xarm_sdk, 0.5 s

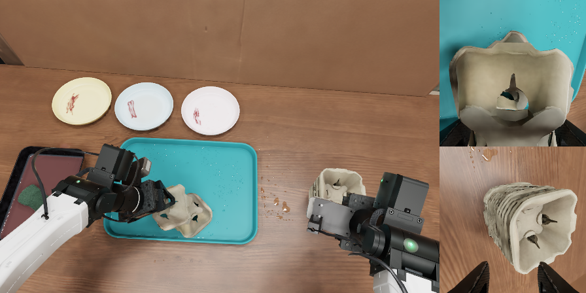R 256 -302 211, 48 -4 -88, 87 -11 48, 37. L 277 100 113, 20 -51 -83, 19 -81 55, 61. Camera 51 -42 847, 47 2 -88, 7 -100 2
right.set_servo_cartesian([256.4, -301.7, 211.1, 151.3, -1.1, 83.2])
right.set_gripper_position(332)
left.set_servo_cartesian([276.6, 100.2, 113.3, 146.7, -3.9, 15.7])
left.set_gripper_position(551)

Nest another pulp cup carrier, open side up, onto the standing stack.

right.set_servo_cartesian([231.8, -234.1, 246.4, 146.5, -28.2, 86.3])
right.set_gripper_position(343)
left.set_servo_cartesian([263.5, 89.1, 164.3, 127.0, -4.9, 23.4])
left.set_gripper_position(183)
